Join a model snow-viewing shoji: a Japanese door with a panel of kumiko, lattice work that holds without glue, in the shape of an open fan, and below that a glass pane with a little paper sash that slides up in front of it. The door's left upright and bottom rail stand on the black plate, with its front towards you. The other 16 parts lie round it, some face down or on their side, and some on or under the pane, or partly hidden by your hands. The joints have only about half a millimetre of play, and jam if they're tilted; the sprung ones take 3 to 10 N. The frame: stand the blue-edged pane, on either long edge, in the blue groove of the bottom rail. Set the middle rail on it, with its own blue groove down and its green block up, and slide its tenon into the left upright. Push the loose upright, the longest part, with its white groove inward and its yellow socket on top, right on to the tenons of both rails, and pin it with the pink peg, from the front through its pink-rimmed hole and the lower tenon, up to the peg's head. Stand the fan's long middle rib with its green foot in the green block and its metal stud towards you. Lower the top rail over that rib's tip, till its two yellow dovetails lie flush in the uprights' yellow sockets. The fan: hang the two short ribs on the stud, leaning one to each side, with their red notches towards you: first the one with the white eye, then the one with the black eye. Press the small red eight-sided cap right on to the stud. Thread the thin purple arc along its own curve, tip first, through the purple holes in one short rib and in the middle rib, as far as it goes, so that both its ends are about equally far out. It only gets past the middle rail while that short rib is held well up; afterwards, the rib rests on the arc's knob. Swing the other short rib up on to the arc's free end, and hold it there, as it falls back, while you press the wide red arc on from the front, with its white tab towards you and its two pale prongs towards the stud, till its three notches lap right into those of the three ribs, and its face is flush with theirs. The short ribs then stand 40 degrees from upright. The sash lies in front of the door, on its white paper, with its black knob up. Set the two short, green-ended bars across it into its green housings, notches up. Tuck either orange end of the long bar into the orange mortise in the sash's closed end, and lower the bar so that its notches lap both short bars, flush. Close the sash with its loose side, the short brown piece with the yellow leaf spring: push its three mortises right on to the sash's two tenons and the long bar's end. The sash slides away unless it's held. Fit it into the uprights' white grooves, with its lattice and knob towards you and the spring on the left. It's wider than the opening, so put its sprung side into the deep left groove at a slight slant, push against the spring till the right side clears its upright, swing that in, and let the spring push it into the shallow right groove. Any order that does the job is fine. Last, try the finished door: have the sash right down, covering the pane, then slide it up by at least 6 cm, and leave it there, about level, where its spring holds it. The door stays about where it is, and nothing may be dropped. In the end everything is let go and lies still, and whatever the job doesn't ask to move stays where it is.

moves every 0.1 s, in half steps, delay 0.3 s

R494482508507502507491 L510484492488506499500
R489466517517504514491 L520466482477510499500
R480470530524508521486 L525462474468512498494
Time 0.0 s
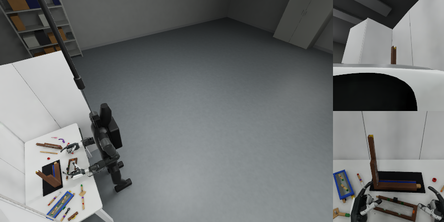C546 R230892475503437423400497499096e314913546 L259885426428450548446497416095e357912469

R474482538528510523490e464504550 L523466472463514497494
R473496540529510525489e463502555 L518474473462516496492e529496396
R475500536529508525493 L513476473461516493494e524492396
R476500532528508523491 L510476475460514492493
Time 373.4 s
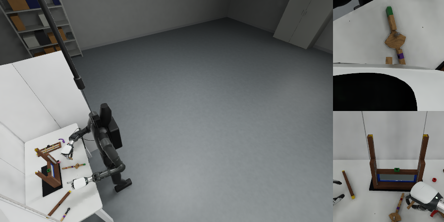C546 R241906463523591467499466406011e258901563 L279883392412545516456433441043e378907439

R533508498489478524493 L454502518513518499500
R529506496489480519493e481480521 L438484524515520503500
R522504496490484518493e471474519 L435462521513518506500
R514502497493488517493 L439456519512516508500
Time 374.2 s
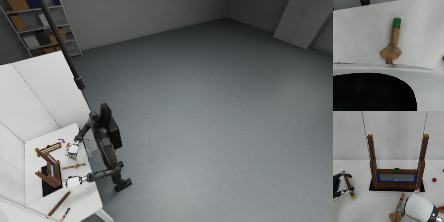C546 R251907460506589455533455417011e254896571 L265878399415538536447439441043e366907431

R504490491492488523493 L448446537512522503500
R501490491491490520493 L453452534511520502500
R499488490491488520493e473478494 L456454540511524502500
R497484486489486524493e468474490 L459456547512528501500
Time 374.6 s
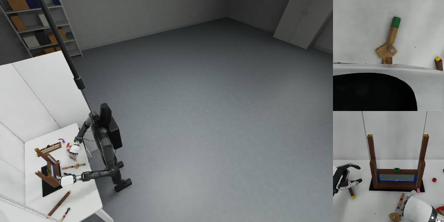C546 R252905458497586449546456423011e250893570 L255869405420533550441444443043e356906426

R495486489492490519493 L469468535508520498500
R493484488491492520493 L473472537507522497500
R493480486488490528493 L472472549509530494500
R490474483489488531493 L472474556509534494500e446480483
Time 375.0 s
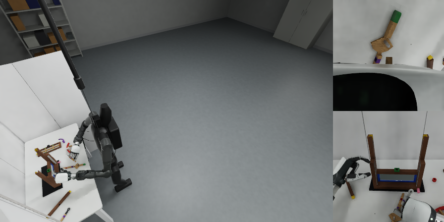C546 R253903456490582443557458430011e246890569 L248862413429529564432447449043e346903422

R488472482489488531493e468474483 L476474554506534494500e447480486
R488470482488486533493e466472482 L484480552507534493500
R487470484488486533493 L490482551504534493500
R486470486490488532493 L493488546503534492494
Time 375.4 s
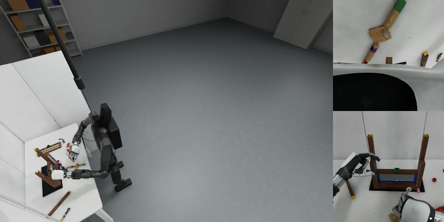C546 R251899453479574436570465437011e243888566 L243859423446528580420454462043e339900418

R487470484489488534493 L497492544504534491494
R488470485489488534493 L502498540503534492500
R487472487490488532493 L504502537503534492500
R491474489492486533493 L506508531501534491500
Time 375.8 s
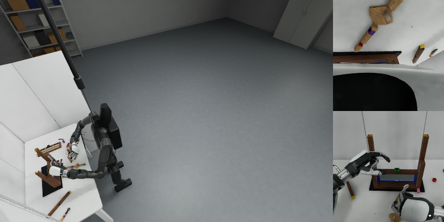C546 R249893450470562428582478447011e238883563 L242857433468526591410460480040e332896416

R490474491494486534493 L509512526501534491500
R491478492495486533493 L512522518498532492495
R492482494496486534493 L514530512499532490495
R496492499499486531493 L511548498498528489500
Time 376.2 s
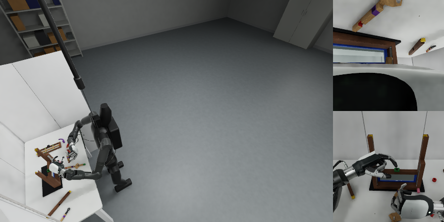C546 R248889448464551422589495455011e234879560 L244859441493524597406466502040e328893413

R498498503502486523493 L505556489497520491500e501476469
R499502504502488518493 L506552484498514492500e507476468
R498502503501494513493 L504536483497508493500
R499504504502496508493 L501528484496502495500
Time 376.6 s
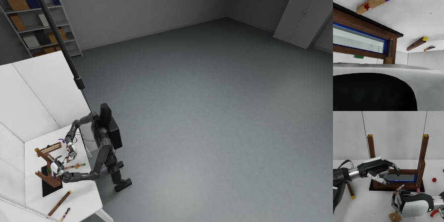C546 R247887447462542418592512464011e231874558 L247867444514525596407471522035e325890410

R503506507503494507493 L501524491
R503506507503494507493 L502526494
R499504504503496507493 L502524494497500498500e511490483
R499504504 L502522494e512488482
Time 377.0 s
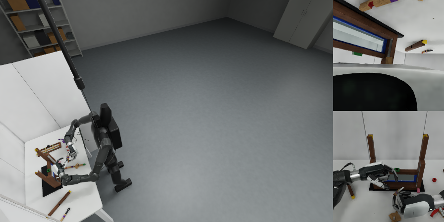C546 R248888448463541417593519468011e229872558 L247873442518526595407474525035e326887407

R499504504502498504493 L502518489
R501506506502496504493 L501514488498498499500
R502504504502496504493 L500514493
R501504503 L502512494
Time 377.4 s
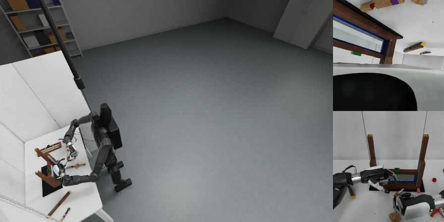C546 R248889449463541417593522470011e229871558 L248878442520528594407476527035e327887406

L502508497
L501504498
Le503494492
Le504494491
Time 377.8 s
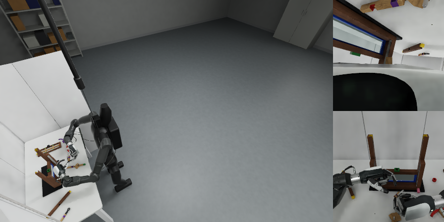C546 R248890449464541416593523471011e229871558 L248879441519528594406476526035e328887406

L502500494
L500498493
hold
hold
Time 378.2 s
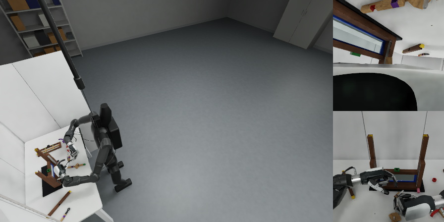C546 R248890449464541416593523471011e229871558 L248880441520528594406477527035e328886405

hold
hold
hold
hold
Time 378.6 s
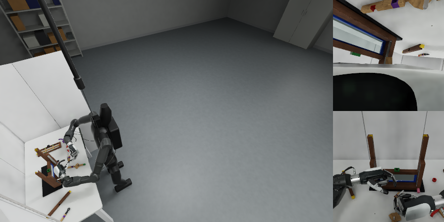C546 R248890449464541416593524471011e228871558 L248880441519528594406477526035e328886405

L503504517497502498500
L506508531
L508508534496504499500
L508510532
L507510526498502496500
L506508523
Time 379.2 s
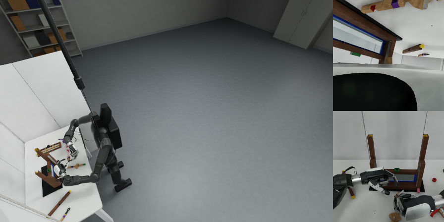C546 R248890449464541416593524471011e228871558 L249880444520530593407477528035e329887405

L504508519
L502508518
L502506516
L502508516500500500488
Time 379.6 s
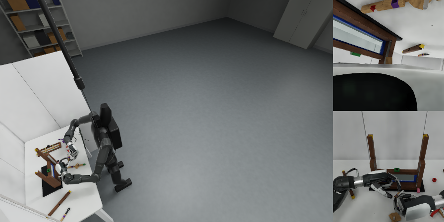C546 R248890449464541416593524471011e228871558 L250881447521531593407478529035e330888406

L502508516500500500488
L503508514
L501504510
L499504504
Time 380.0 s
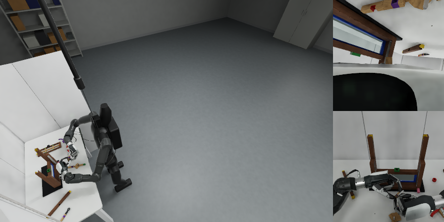C546 R248890449464541416593524471011e228871558 L250882449521531593407478528023e330889407

L499502504
L499502504
L499502504499500497479
L501502503499500497479
L499502502500500500492
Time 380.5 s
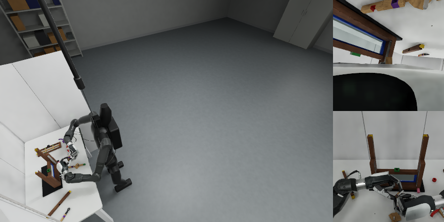C546 R248890449464541416593524471011e228871558 L250882450521531593407478529023e330890407

L500502500500500500493
L502502501500500500493
hold
hold
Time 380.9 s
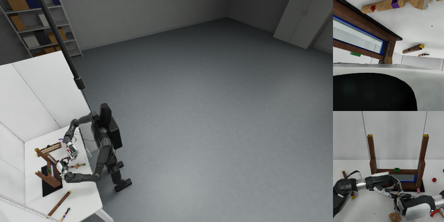C546 R248890449464541416593524472011e228871558 L250883451521531593407478528011e330890408

hold
hold
R500500500500500500514
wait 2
R499500502500500500495
R500498500500500500495
R500500500
hold
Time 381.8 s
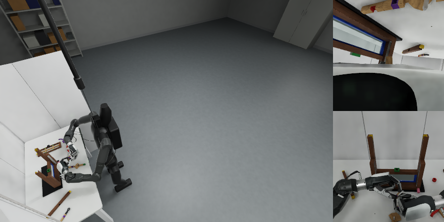C546 R248890449464541416593524472014e228871558 L250883451521531593407479528011e331890408

hold
R499500504500500500517
R500500507498500499517
R498500506498502499509
R499500504500502500505
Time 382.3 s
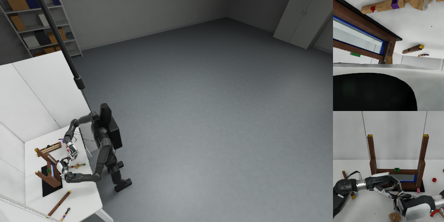C546 R248890449464541416593524472017e228871558 L250883451521531593407479528011e331890408

R505498513
R507494522
R508492527
R507492526
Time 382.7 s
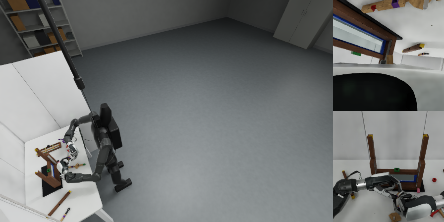C546 R248889450464540416593524471023e229870560 L250883451521531593407478528011e331890408

R507494522
R505496518
R506496516
R504496515
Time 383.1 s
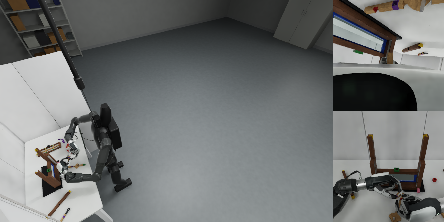C546 R250887455463540416593525471023e229869563 L250883451521531593407478528011e331890408

R504494515
R504496512
R502498508
R499502504
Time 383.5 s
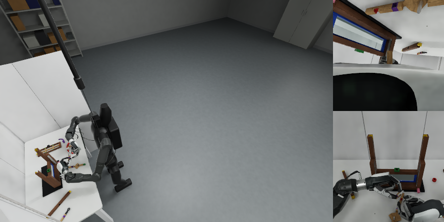C546 R251886457464540416593524471023e229868566 L250883451521531593407478528011e331890408

hold
hold
hold
R496502531503500492505 L493508503490500501493
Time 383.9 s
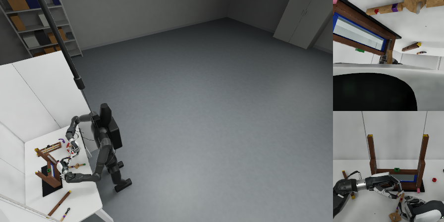C546 R252886458464540416593524471023e229867569 L250883451521531593407478528011e330890408

R496500560503500485505 L487516505482500502493
R494502563503500488500 L487514505483500503493
R494504566504504483507 L487512505481502504493
R495502572503504478507 L487518505477502506493
R494504570503504478505 L488514507477502506493
R492502569502508472506 L489514502474502507493
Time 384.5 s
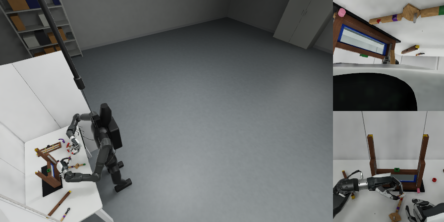C546 R250885469467546417594515471025e232865578 L248888452521542588407482531011e329889407

R494496570500510468506 L487522498468504508493
R494494566498512467507 L487522494467504509493
R494494559498514467507e544502556 L490520491466504511493
R493490546496514466507e544510546 L492520487465506513493
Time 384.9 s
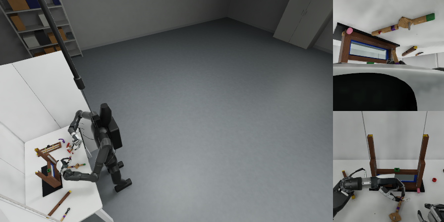C546 R249884482473551419594497467029e237863589 L246893452521558578408485536011e327886406

R491488538494514467506 L493518486465508513493
R490488529494514467507 L495518482468508512493
R489488524494516467506 L495516479468508512493
R486486517492516468506e536522522 L497520476467508514493
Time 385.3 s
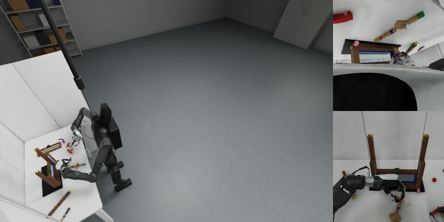C546 R247881491478554419587474459033e244862598 L245898450519577561410489542011e325883404

R483486515491516470506e538530519 L498518474467510514493
R479486510490518469507 L502518472469512513493e503468471
R477488509488518468506 L501520469469512513493e505462467
R477488506490516469506 L505524457467512514493
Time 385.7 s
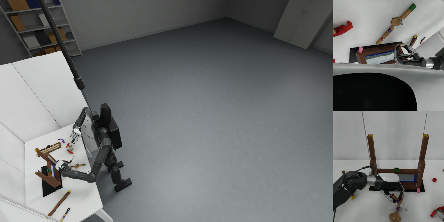C546 R243878495481554418574453452036e249864602 L244903446515590541413492549011e324880402

R474488507490516469505 L507526454467512514493
R472490505489516471506e537540503 L507542461473510508493
R471492504489516471506e540548501 L507556468479510505493e508460470
R468494505488518468506 L506538477488506504493e503458471
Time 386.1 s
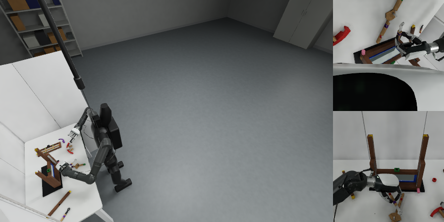C546 R238875496483552417555435448038e254869604 L245908440509598520419496558011e325875397

R468494505488518468505 L503512478493500500493
R471496504488516468506 L494492484
R469498503488514468506 L494494491
R468500505488514468505e528538490 L496496495e494466484
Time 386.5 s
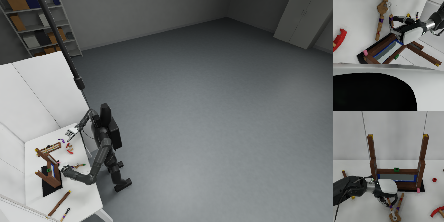C546 R232873497484549414534421448041e259875604 L247916437508599510422500563011e326871394

R465500505487514469500e532540488 L498498496e493460481
R468502505486514467500 L496496488
R468506505488512468500 L494494494
R471508504488510468500
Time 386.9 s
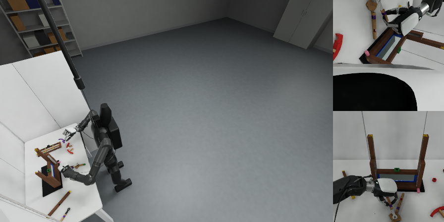C546 R225873498486545412510412453042e263879603 L247916437509599510422500562011e326868392

R471510504488512468500e526534483 L502504504e492466487
R472514503489510466500e529538481 Le491462484
R473512504486510467500 L498498492
R476514503488508468500 L496494495
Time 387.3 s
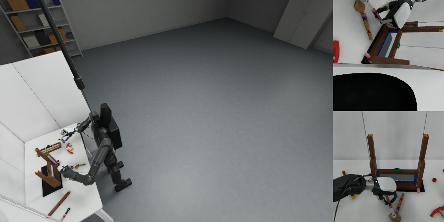C546 R218874499489541410486409460043e267884600 L246915437508599512421499562011e325865391

R479516503489508466500
R479520505489508466500 L502504504e493472493
R481520507486506467500e527528482 Le491468492
R484522509489506471500e531528482 L501498496
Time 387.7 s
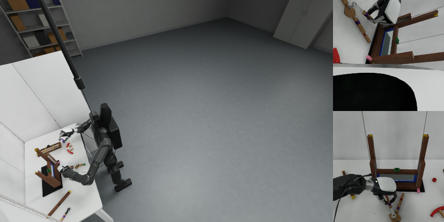C546 R213877500494536407462413469043e271890597 L246915436507599510421500562011e324861389

R488520511491506474500 L497494498
R491518510493506478500
R493512507497504486500 L502502504
R497510505497502491500 Le492476494
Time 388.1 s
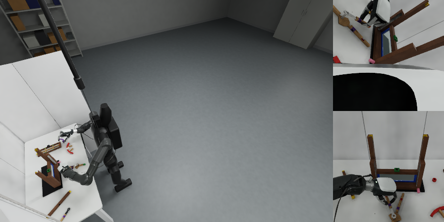C546 R210881501497530405443421477043e274893595 L246915435508599509421500562011e323858389

R497510508497502491500e522516488 Le492472494
R496512509496504488500e528520487 L499498494
R495512511496506488500 L497496498
R496508509497504491500
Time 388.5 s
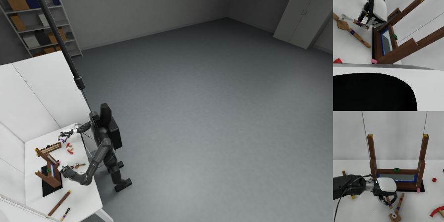C546 R209883503498528404437426479043e276894594 L246916436508599510421500562011e323856388

R499504504 L502504501
Le494486498
Le497486498
hold
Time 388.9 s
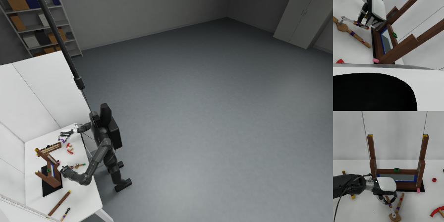C546 R208884504497527404432429482043e279896593 L246915436507599510421500562011e322855388

hold
hold
hold
hold
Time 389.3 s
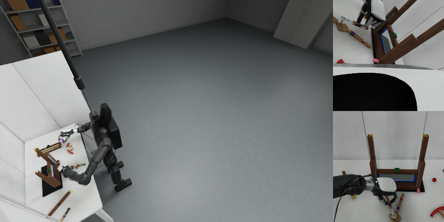C546 R208885504497527404432429482043e279896593 L246915436508599510421500562011e321853388

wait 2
L503506502499502502493
L505512503
L503516502
L502520504
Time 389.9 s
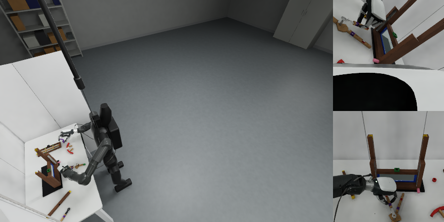C546 R208885504497527404432429482043e279896593 L246915436507599510421499562011e321853388

L502518504
L504514505e492492502
L504508505e493490500
L502504501
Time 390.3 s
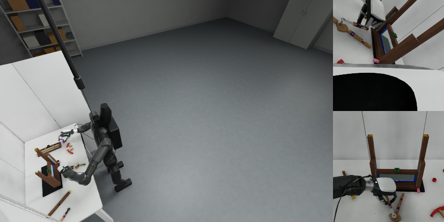C546 R208885504497526404432429482043e279896593 L246917435506599509421499562011e321854388

L496496502
hold
hold
hold
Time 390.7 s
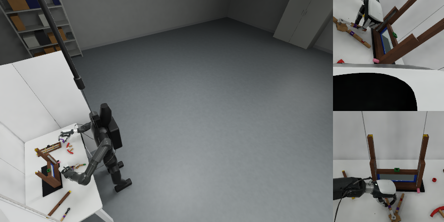C546 R208885504497526404432429482043e279896593 L246918436507599510422499562011e321853388

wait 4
L501500498499500502493
L499498497
L501498496496500502493
L501496496
L500498500e494482498
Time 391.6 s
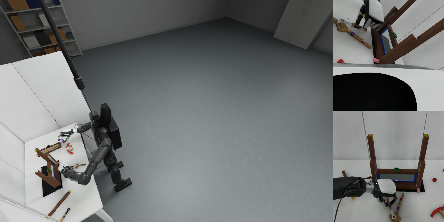C546 R208885504497526404432429482043e279896593 L246918436506599509422499562011e321853388

L499500504e490484501
L499500497
L500498493
L501502496
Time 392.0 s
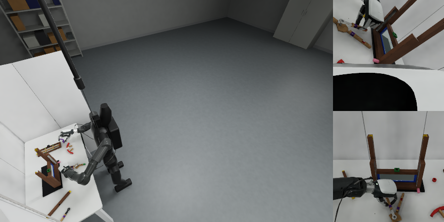C546 R208885504497526404432429482043e279896593 L246919436506600507422500562011e320852388

L500508500
L502514501
L503520499e492498504
L506522502e491496503
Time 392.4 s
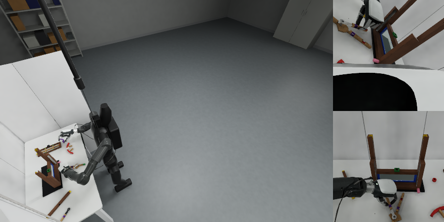C546 R208885504497526404432429482043e279896593 L245918436505600508421499562011e319851388

L503514502
L497506501
L496508502
L499514502
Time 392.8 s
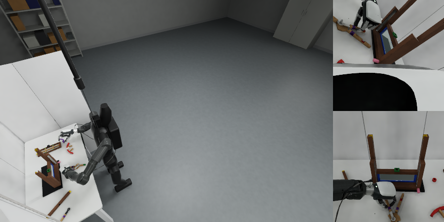C546 R208885504497526404432429482043e279896593 L247923435506600507422500563011e319851388

L500512500
L502510501
L503506499e494494501
L503504499e494494501
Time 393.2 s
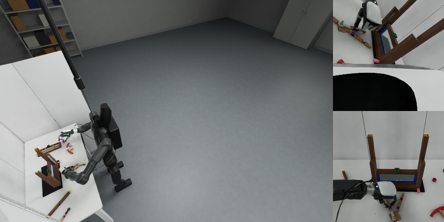C546 R208885504497526404432429482043e279896593 L245923435505600508422499562011e318851389

L503504499
L503504499
L502504501
hold
